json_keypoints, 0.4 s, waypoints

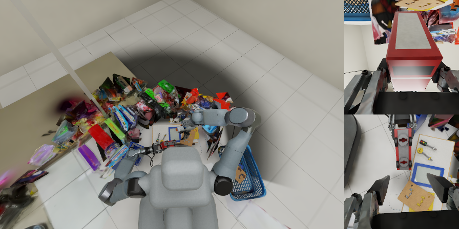R 383 -37 395, -10 40 -91, 96 28 2, 69. L 348 74 272, 27 -96 -9, 96 27 0, 50. Camera -85 35 1647, 47 -1 -88, -3 -100 -1
{"right": {"points": [394.7, -85.1, 504.0, 340.3, -49.2, 393.9, 425.6, -24.0, 395.9]}, "left": {"points": [315.6, 188.9, 282.0, 381.5, 83.1, 271.7, 314.0, 64.3, 271.6]}}

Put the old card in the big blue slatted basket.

{"right": {"points": [387.7, -59.0, 490.1, 329.8, -19.1, 383.4, 414.6, 5.2, 382.9]}, "left": {"points": [315.6, 188.9, 281.9, 361.6, 77.6, 271.6, 333.8, 69.8, 271.6]}}
